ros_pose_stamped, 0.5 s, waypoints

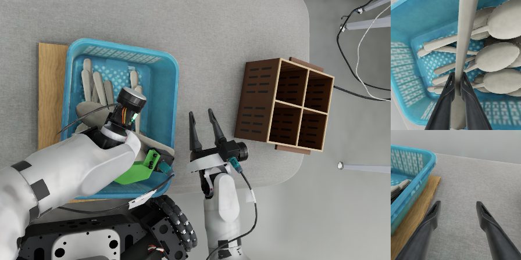R 300 -171 76, 96 12 -24, 13 -99 5, 41. L 279 7 106, 14 -43 -89, -88 35 -31, 8. Camera 312 193 716, -5 -47 -88, -1 -88 48
right_pose: {position: {x: 0.3003, y: -0.1709, z: 0.0756}, orientation: {x: -0.783, y: -0.069, z: -0.618, w: 0.020}}
right_gripper: {position: 0.0412}
left_pose: {position: {x: 0.2786, y: 0.0073, z: 0.1062}, orientation: {x: 0.524, y: -0.820, z: 0.223, w: 0.056}}
left_gripper: {position: 0.0079}

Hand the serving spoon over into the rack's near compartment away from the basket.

right_pose: {position: {x: 0.3003, y: -0.1709, z: 0.0756}, orientation: {x: -0.783, y: -0.070, z: -0.617, w: 0.020}}
left_pose: {position: {x: 0.2801, y: -0.0567, z: 0.1491}, orientation: {x: 0.649, y: -0.654, z: 0.329, w: 0.206}}
left_gripper: {position: 0.0000}
